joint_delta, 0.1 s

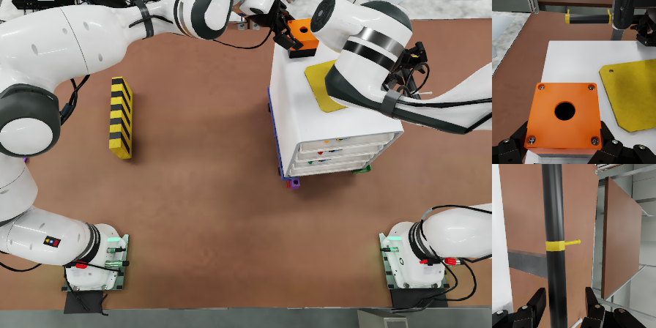R joints 8 -9 35 -117 -36 76 37, 385 -405 408, 8 -80 -60, 6 -60 80, 49. L joints -18 28 -38 -84 -14 143 46, 511 -117 417, 8 -70 -71, -99 -11 0, 74. Camera -98 20 1039, 36 0 -93, -1 -100 -1

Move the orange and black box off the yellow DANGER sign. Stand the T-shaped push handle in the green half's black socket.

R500501500501501502499501 L501499499495497510501515
